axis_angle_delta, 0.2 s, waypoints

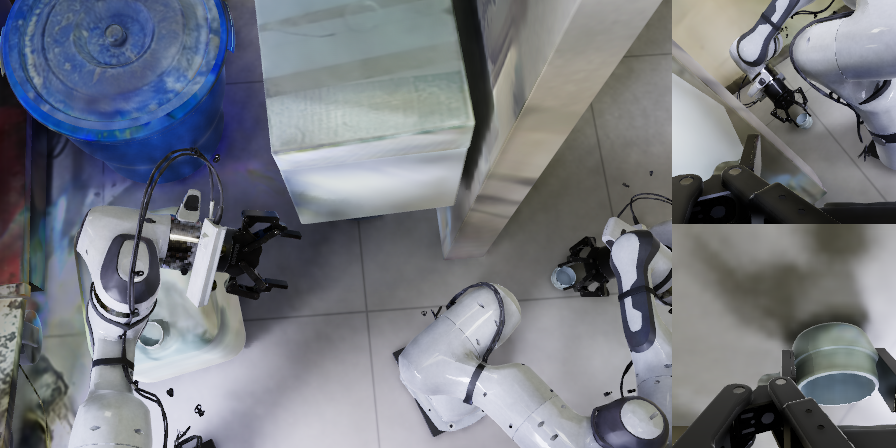R 47 -659 24, 16 53 -83, -96 28 -1, 51. L 222 -78 512, -45 -82 -36, -61 58 -54, 88. Camera -108 -2 1813, 26 -12 -96, -42 -91 0

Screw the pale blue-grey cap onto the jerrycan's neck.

right position: 0.0 0.1 0.0; gripper: 1.0
left position: 0.0 0.0 0.0; gripper: 8.8
